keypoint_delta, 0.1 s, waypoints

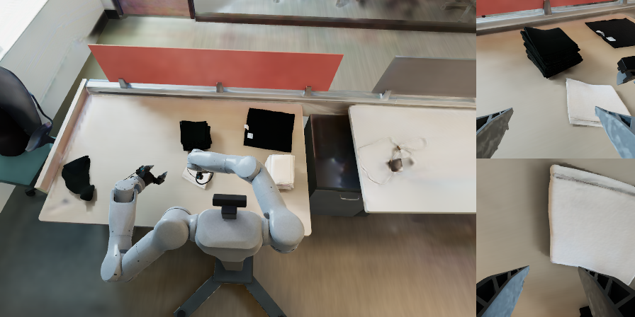R -176 1325 626, 7 96 26, -96 -1 28, 47. L -413 1211 570, 35 58 74, 91 0 -42, 83. Camera 1414, 0 88 47, 100 0 0

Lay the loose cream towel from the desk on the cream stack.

R502524509498499502507500499 L500500500504500498496500502
